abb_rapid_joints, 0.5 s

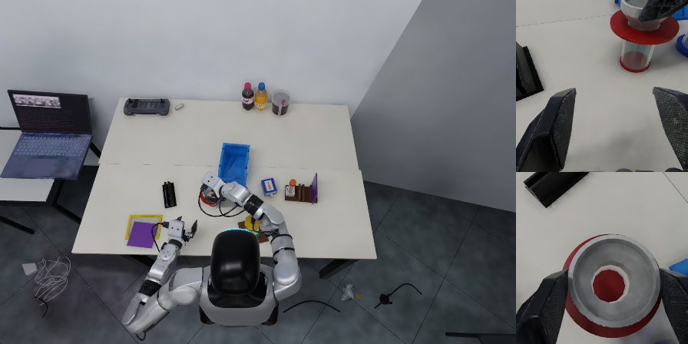R joints -85 -5 51 42 51 53 14, 365 127 98, 32 59 -74, 87 -49 -1, 64. L joints 29 52 5 -37 -47 11 4, 248 206 88, 91 -22 -36, -23 -97 0, 57. Camera -102 -35 1129, 48 -2 -88, 0 -100 2
T_ROB_R: MoveAbsJ [-85.3,-4.9,51.2,42.0,50.6,53.1,13.5], vmax, fine, tool0;
T_ROB_R: g_MoveTo 63.7;
T_ROB_L: MoveAbsJ [28.6,51.5,5.1,-36.7,-46.8,11.4,4.4], vmax, fine, tool0;
T_ROB_L: g_MoveTo 57.4;

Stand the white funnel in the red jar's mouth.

T_ROB_R: MoveAbsJ [-86.4,-5.0,50.6,42.0,50.7,51.2,13.8], vmax, fine, tool0;
T_ROB_R: g_MoveTo 23.3;
T_ROB_L: g_MoveTo 58.1;
